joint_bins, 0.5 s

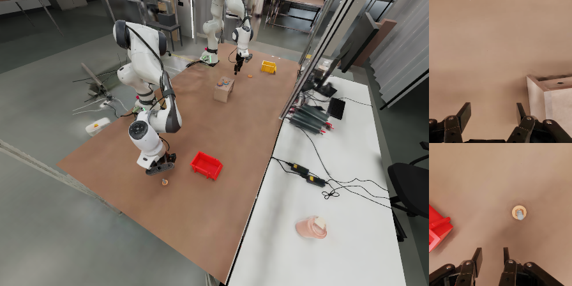R joints -7 31 -38 -107 30 122 -16, 481 -903 131, 2 14 -99, -68 -72 -11, 34. L joints -19 12 -19 -126 5 136 -38, 440 201 154, -1 0 -100, -3 -100 0, 68. Camera 853 -1147 882, -23 55 -80, 88 46 6

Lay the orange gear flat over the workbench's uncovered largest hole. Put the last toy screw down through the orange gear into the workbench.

128 143 126 133 124 151 130 102 145 125 134 113 127 140 171 198
